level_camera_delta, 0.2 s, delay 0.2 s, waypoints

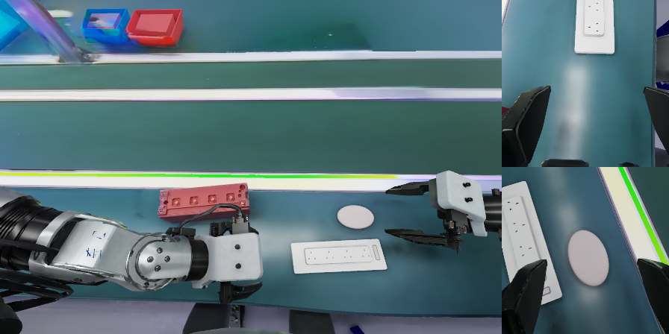R 241 369 82, -68 71 20, 31 3 95, 67. L -5 373 6, 70 72 2, 4 -1 -100, 72. Camera 456, -3 91 42, 100 3 0

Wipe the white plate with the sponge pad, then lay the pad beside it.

R498496504502499501501 L504494500501499496501
